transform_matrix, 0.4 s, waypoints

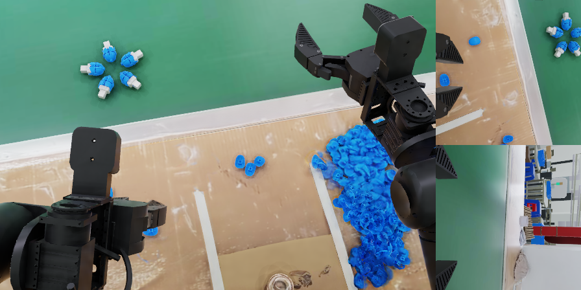R 586 -234 119, 95 14 -29, 15 -99 -1, 108. L 338 114 77, 34 -12 -93, -30 -95 1, 34. Camera 151 31 768, 35 -7 -93, -19 -98 0
right matrix: 0.290 0.145 0.946 0.586 0.036 -0.989 0.141 -0.234 0.956 -0.007 -0.292 0.119; gripper: 0.108
left matrix: 0.892 -0.299 0.340 0.338 -0.274 -0.954 -0.121 0.114 0.360 0.014 -0.933 0.077; gripper: 0.034

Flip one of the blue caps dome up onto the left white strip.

left matrix: 0.971 -0.206 0.118 0.319 -0.204 -0.979 -0.025 0.105 0.120 0.000 -0.993 0.060
